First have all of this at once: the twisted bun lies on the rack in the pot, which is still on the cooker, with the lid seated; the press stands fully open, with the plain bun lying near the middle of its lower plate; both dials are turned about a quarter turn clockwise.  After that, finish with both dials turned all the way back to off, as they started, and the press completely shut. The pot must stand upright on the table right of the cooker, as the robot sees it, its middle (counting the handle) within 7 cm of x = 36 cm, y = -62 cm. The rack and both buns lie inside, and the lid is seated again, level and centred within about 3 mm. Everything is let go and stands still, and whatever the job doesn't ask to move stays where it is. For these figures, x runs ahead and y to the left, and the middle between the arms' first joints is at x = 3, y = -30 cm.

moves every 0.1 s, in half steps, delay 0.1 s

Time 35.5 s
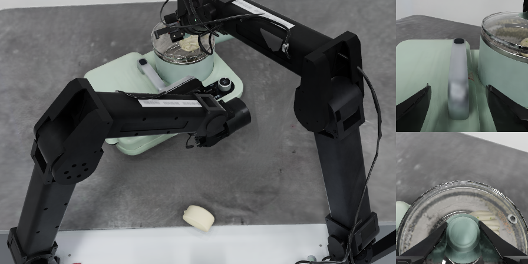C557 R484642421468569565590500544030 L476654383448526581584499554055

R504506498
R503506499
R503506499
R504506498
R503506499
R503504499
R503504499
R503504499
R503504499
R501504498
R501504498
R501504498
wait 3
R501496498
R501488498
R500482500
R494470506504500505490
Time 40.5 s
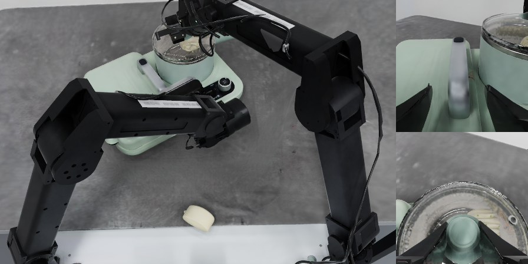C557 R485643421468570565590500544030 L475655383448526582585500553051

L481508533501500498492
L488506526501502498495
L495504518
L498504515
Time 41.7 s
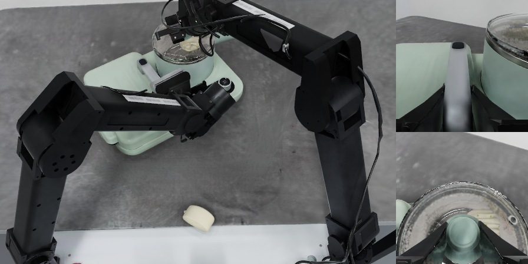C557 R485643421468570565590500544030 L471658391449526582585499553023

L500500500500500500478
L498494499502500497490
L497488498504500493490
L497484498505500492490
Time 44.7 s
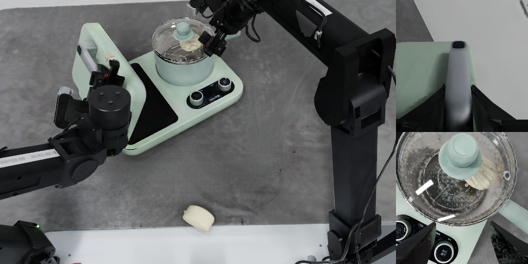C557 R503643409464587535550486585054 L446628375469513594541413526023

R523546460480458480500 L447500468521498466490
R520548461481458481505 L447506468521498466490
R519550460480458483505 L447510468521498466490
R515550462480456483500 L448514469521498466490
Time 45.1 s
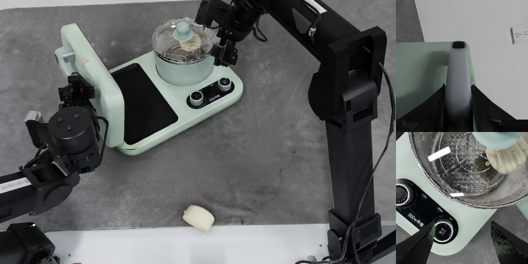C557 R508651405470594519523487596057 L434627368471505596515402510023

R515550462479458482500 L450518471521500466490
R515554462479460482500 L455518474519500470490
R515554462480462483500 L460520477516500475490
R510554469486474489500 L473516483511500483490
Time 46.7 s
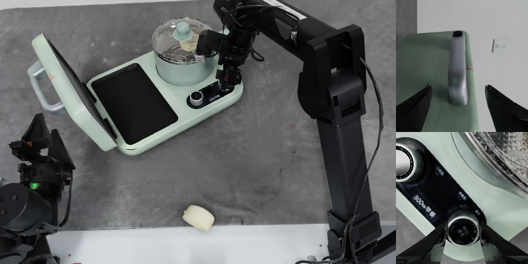C557 R511668399482598505523499597033 L426630345484497599492400496054

R499504502499624502490 L544494476488534533500
R499504502499624502490 L544498479488534533506
R499506502499624502490 L543500480488534530506
R499506502501604503490 L547506482486534529505
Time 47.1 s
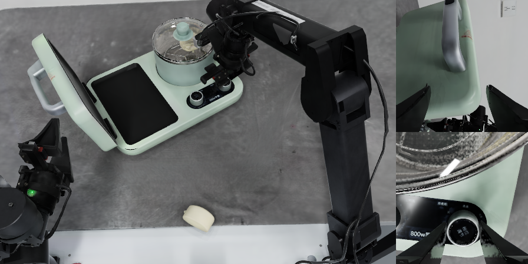C557 R512668399491598515583499556033 L434629340504503600510401503057

R500504500501582503490 L548510483483534530500
R499504502500548500514 L550514485483534530500
R497504501500522500514 L550516485483534527500
R499484494498504499519 L553520484481534526505
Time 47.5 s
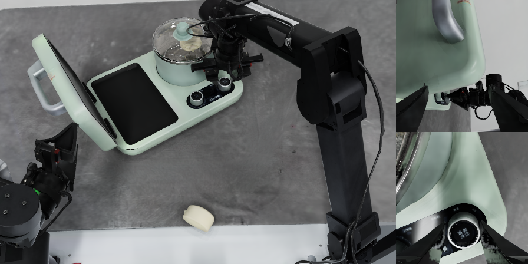C557 R511668399497598519599500516040 L442630337521515597530405508061

R499466483497498498510 L553520484480532528505
R486462474496482500510 L552524481480532528505
R480470464494466498506 L552526481480532528500
R475484461493456496500 L553528479479532529500
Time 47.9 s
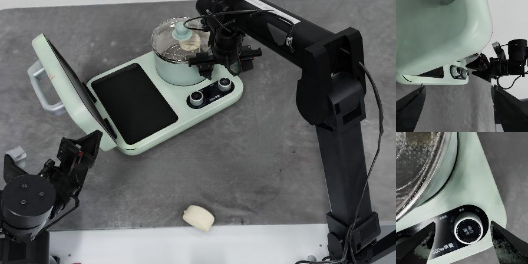C557 R509664399496598521598500520057 L450634335534531589547413513066

R473492461493454496500 L553528479479530529500
R473498461493452496500 L554530478479530529500
R474498462495452497500 L554532478480530528500
R473498464495452497500 L553532477478528527506
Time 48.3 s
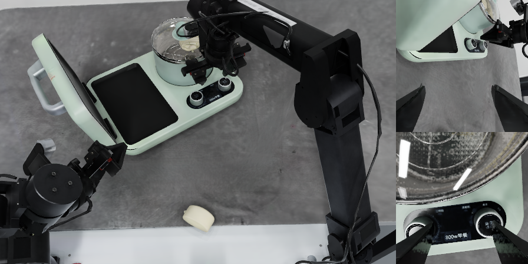C557 R504662396492598519589499546058 L459640332539549578565426514067

R471498463494452498500 L553534477478528527506
R471500463492452497500 L554534475478528527506
R471500463492452497500 L552536474478528527500
R473508464493452496500 L552534474478528527500
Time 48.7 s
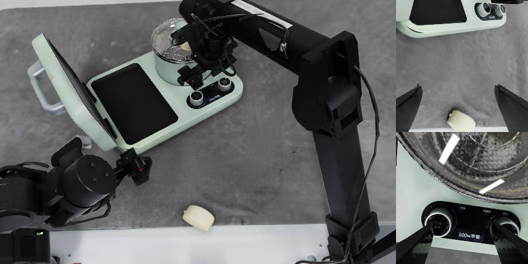C557 R498661393486597518573498568058 L468648328539567564580441513074

R474514460492452495500 L550536473478528527500
R484530469492468495500 L549534475478526524500
R494544475492482497500 L547534475478526524500
R503546481492494497493 L543530477480524520506
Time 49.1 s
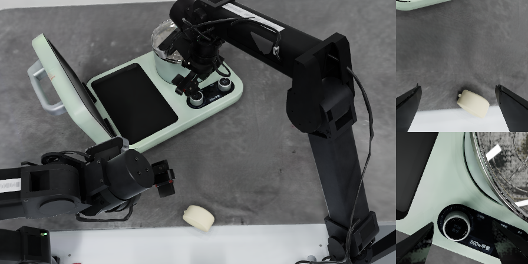C557 R493663390484598515555497583058 L476655324533581548591459507075

R504536483492498497493 L540530478483522520506
R502522485493498500488 L537528479484520518505
R504516483491498499492 L536528480485520516500
R505514482491498499470 L531524482486518515500
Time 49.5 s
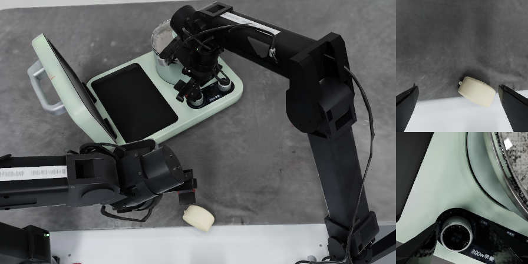C557 R493667390484598515554496584047 L482661321526590536596472501081

R505510482492498497473 L530524483486518515500
R510510488493524496484 L529522485487516513500
R513508491494550494488 L527520484486516510500
R513510491493584496488 L524518485487514509500
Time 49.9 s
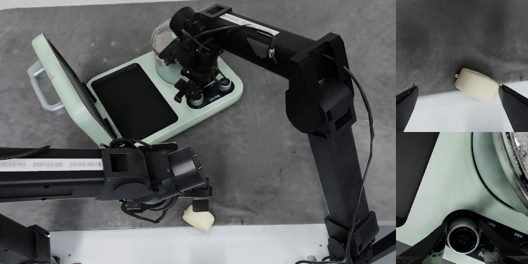C557 R492668389483598514560499580032 L486665319520594527598481494082

R514510490492606497488 L524518485489514510500
R512508489492618497490 L521518485489512510500
R511508486491614499490 L519516488490512508500
R508510484491582499490 L514510490492510505500
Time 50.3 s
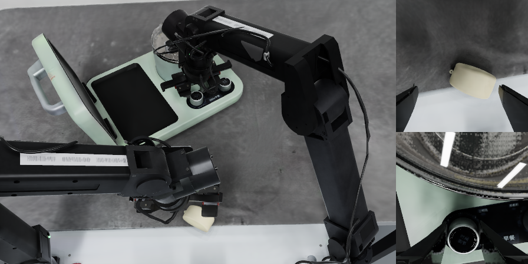C557 R493668389494598520595499530032 L489669317515597520599487489082

R504510483493578500490 L513510491492508505500
R502508482493586500490 L515512491492508505500
R500508481493574500490 L513512491493506503500
R497508482493564500490 L513510491495506504505
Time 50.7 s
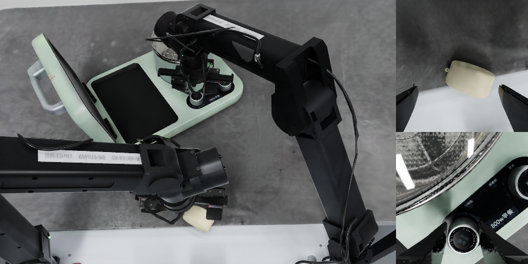C557 R495668389505598520598499479032 L491670316512598517599490486082

R495508482494560501490 L514510492494508506505
R494508484494540501490 L513508491493506503500
R491508485494516501490 L507504493496504500500
R491508485494502501490 L506502494
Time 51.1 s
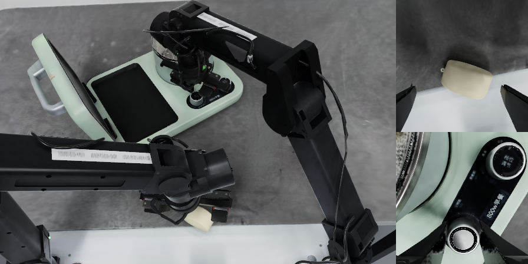C557 R495668389511598517587499450032 L492672316510598515598492484086

R491508485 L505502496
R490508486 L503502495
R490508486 L503502495
R490508486 L503502495
R491508487 L504502498
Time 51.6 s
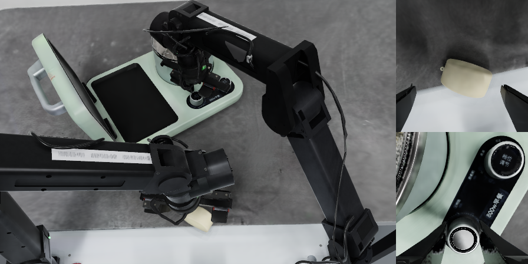C557 R495668389512598517586499449032 L492672315510598514598492484086

R491508487
R491508487
R491508487
R491508487
R491506487496498502516 L507516500
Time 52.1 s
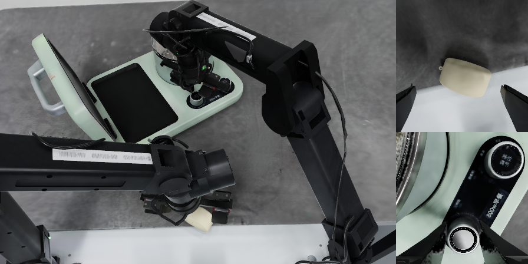C557 R495668389512598517586499449032 L493672315511599513598492483086

R490506486496498502516 L513530499
R491488485496498502520 L513546501
R504466486495500497509 L511552505
R518442497503494495508 L507540507
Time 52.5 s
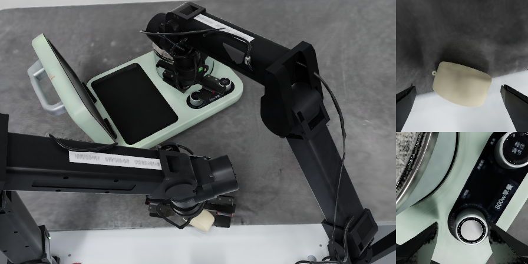C557 R492667387508598517587501450052 L494678315510599513598492483086

R529430507510488492500 L506524506
R536432511513484491500 L505512503
R541428521515480491500 L502508501500500500491
R546428529518478490500 L499504502500500500491
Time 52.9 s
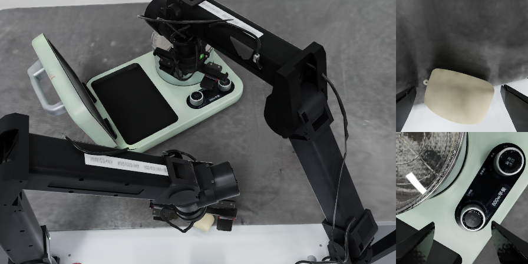C557 R492656389505597523590505457057 L495683315511599513598492482085

R546436529518480490500 L499504502500500500494
R543434537521480492500 L499502502499500502466
R539436544523478491500 L499502502499500502466
R537446542521480490500 L499500502500500500479
